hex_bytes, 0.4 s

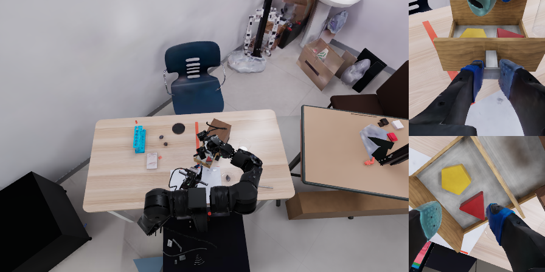R 4 1180 502, -13 99 10, 88 7 47, 40. L -29 1209 446, 43 21 88, 90 0 -44, 12. Camera 1346, 0 89 46, 100 1 0

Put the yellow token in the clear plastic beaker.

8567A786F7FB808880914800800800800800800FFF
